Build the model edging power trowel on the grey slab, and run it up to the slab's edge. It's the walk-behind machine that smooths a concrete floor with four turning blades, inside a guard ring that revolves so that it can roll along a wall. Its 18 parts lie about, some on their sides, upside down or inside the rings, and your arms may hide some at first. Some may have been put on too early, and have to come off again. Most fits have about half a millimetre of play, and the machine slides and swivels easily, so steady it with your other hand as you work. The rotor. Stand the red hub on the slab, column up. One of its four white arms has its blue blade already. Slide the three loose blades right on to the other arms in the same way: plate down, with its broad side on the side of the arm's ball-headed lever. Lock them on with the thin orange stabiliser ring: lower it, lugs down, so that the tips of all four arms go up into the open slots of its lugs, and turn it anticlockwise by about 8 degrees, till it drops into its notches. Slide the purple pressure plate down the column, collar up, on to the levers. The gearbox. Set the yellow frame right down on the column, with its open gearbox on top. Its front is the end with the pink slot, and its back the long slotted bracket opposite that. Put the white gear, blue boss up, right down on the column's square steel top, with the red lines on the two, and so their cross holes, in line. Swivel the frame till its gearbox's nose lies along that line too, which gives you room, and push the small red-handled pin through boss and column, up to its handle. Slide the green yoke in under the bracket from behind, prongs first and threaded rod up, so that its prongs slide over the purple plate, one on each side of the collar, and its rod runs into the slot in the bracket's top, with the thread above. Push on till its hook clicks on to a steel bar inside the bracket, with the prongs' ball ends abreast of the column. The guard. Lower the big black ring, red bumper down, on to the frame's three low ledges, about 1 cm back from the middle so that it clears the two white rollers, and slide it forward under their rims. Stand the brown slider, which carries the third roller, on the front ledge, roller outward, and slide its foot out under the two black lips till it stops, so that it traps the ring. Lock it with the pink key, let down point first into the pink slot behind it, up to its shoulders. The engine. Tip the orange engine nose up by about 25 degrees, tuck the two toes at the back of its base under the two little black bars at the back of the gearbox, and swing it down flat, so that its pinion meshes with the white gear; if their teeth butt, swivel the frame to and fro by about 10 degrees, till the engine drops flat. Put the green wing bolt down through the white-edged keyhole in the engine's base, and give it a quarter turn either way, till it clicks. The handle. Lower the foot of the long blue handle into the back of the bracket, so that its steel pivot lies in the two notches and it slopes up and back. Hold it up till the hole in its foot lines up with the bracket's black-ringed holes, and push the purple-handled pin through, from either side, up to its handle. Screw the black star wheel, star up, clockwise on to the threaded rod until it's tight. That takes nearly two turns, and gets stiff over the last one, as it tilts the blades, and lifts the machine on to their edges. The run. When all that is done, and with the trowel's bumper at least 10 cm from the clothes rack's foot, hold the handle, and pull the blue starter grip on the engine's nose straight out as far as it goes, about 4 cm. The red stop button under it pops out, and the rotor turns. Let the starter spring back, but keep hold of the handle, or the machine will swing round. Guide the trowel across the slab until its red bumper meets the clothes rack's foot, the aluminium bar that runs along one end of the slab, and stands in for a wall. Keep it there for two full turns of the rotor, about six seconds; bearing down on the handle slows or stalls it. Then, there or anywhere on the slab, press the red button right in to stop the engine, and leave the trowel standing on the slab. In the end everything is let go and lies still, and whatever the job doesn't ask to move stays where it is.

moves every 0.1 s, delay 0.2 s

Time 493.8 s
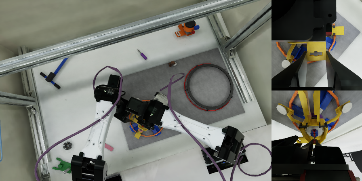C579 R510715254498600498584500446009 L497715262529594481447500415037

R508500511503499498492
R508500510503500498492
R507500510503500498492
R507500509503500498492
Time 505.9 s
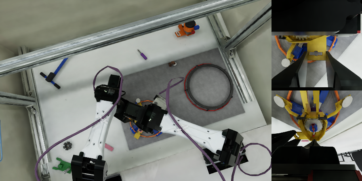C579 R508713251499600499583500445000 L496715262529594481447499415037

R505502512
R505500511
R505500510
R505500510
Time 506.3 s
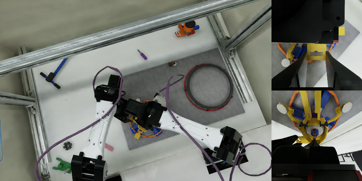C579 R509715254501600499583499444000 L496715262529594481448499415037

R505500509
R505500509
R504500509
R505500508
R504500508
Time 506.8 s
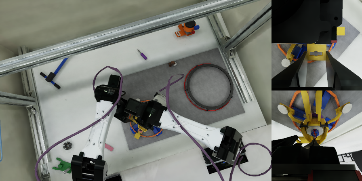C579 R509715254500600499583499445000 L496715262529594481448499415037

R504500507
R504500507
R504500507503501499500
R504500507503501499500
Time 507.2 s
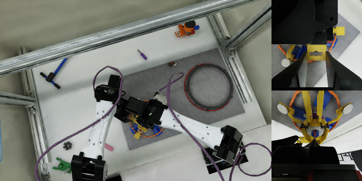C579 R509715254499600497584499446000 L496715262529594481447499415037

R503499505
R502497503502501499500
R501495501501501499521
R499493499501500500521
R499492497501500500519
R498490494
R497490493
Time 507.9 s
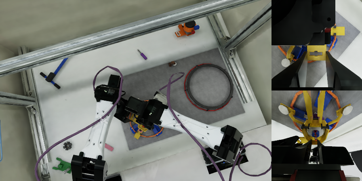C579 R509715255499600498584500446020 L496715262529594481447499415037

R497490493
R496490493
R496490494
R496490494
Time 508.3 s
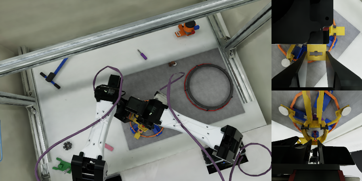C579 R510715255500600498584499446021 L496715262529594481447499415037

R495490494
R496491494
R497494495
R499498495
R499498496
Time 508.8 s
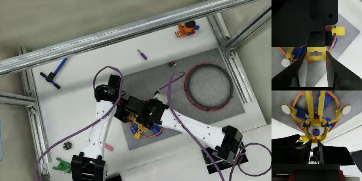C579 R509713255499600499584500446021 L496715262529594481447499415037

R499499498
R499498499
hold
R499499500501500500500
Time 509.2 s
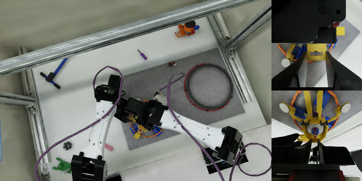C579 R509713254500600499584499445021 L496715262529594481447499415037

R499499499502500499500
R500500499505501497500
R501502499508502495500
R503504501511503492500
R504505503512503491500
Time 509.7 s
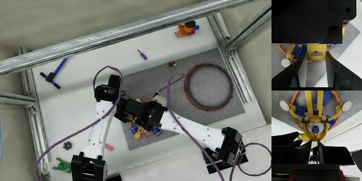C579 R508712253500600500584500445021 L496715262529594481447499415037

R505506505513504490500
R506510506513504489500
R508512507512504489500
R508513508510504491500
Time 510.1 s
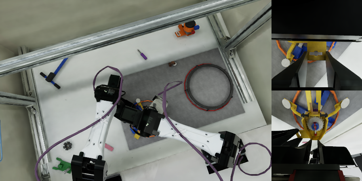C579 R508711251505599509583501444021 L497715262529594481447499415037

R508513510508503493500
R508515511506503494500
R508516511505502494500
R508517512505502494500
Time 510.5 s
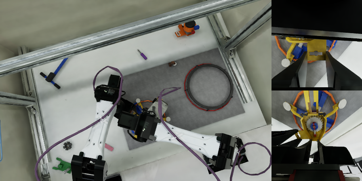C579 R508712251509598515581501442021 L497715262529594481447499415037

R508517511505501494500
R508516511505501494500
R508516511505501494500
R508516511505501494500
R508517511505501494500
R508516510504501494500
R508516509504500494500
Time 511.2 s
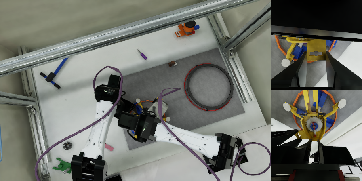C579 R508712251509598515581502441021 L497715262529594481447499415037

R508516509504500494500
R506512508503500495495
R505508507502500497495
R503504506502500498500
R501500506
